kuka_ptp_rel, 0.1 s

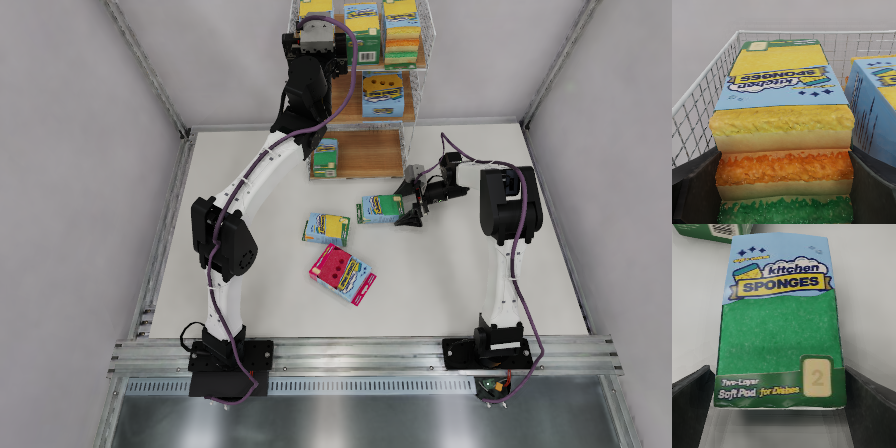R joints 4 130 83 -38 -72 -86, 400 -124 31, -5 95 -31, 100 4 -2, 86. L joints -32 116 118 16 -30 9, 561 72 450, 97 0 25, 1 -100 -1, 69. Camera -158 15 939, 49 3 -87, 0 -100 -4

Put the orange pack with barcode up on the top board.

R: PTP_REL {A1 0.03, A2 -0.03, A3 -0.05, A4 0.12, A5 0.00, A6 0.08}
R: GRIP(86.2)
L: PTP_REL {A1 0.01, A2 -0.07, A3 -0.04, A4 0.01, A5 0.03, A6 -0.02}
L: GRIP(30.0)
